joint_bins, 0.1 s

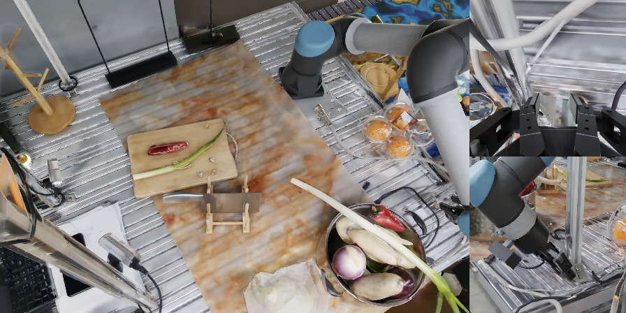R joints -162 -36 62 -79 -83 -4, 548 350 27, -60 -7 -80, 29 -95 -14, 39. Camera 787 -430 1036, -45 11 -89, 17 98 4

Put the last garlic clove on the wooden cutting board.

128 128 128 128 128 128 118
